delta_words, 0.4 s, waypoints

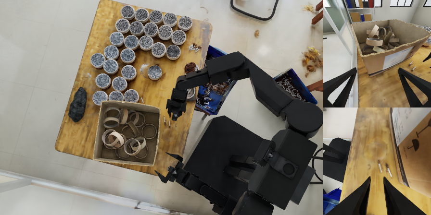R 65 1357 174, -15 81 -57, -98 -4 20, 29. L 5 1276 -66, -79 37 49, 53 1 85, 99. Camera 1413, 0 99 16, 100 0 0

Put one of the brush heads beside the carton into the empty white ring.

R left 8 down 24 near 23 tipnear 1 cw 1 tipright 1 open 1 L up 2 away 2
